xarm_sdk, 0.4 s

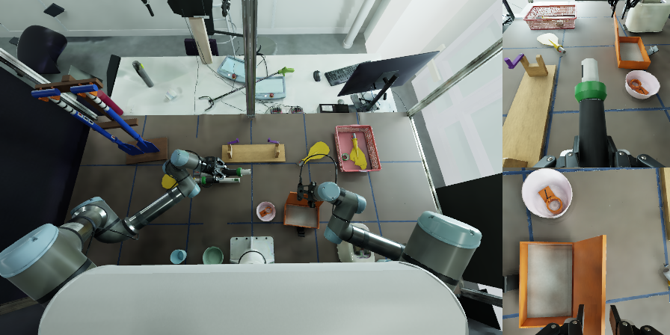R 340 -322 190, 12 -1 -99, 98 -13 12, 35. L 480 137 205, -1 -63 -77, -100 3 -1, 37. Camera 152 -4 1276, 32 0 -95, -2 -100 -1
right.set_servo_cartesian([340.4, -322.4, 190.3, 173.3, -0.3, 82.5])
right.set_gripper_position(341)
left.set_servo_cartesian([479.7, 136.8, 205.2, -179.5, -39.3, -92.2])
left.set_gripper_position(357)

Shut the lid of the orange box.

right.set_servo_cartesian([237.9, -309.5, 158.4, 157.4, -0.2, 82.5])
right.set_gripper_position(343)
left.set_gripper_position(0)
